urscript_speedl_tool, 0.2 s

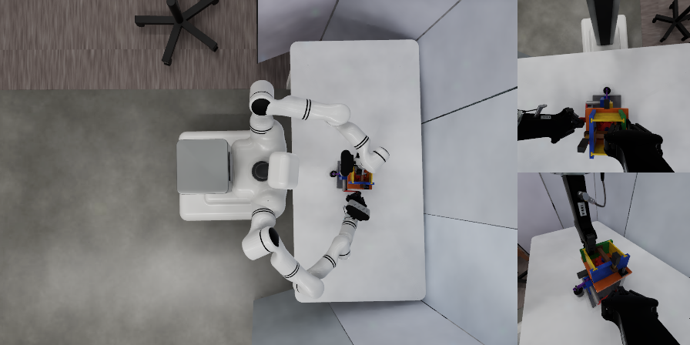R 431 1903 -36, 35 71 61, 87 0 -50, 0. L 410 1852 87, 0 100 -2, 4 2 100, 11. Camera 2007, 0 100 3, 100 0 0

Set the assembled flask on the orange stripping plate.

speedl(in_tool([0.000, 0.000, 0.000, 0.00, 0.00, 0.00]), a=5) # right
rq_move(255) # right
speedl(in_tool([0.003, -0.001, -0.001, 0.00, 0.00, 0.03]), a=5) # left
rq_move(146) # left
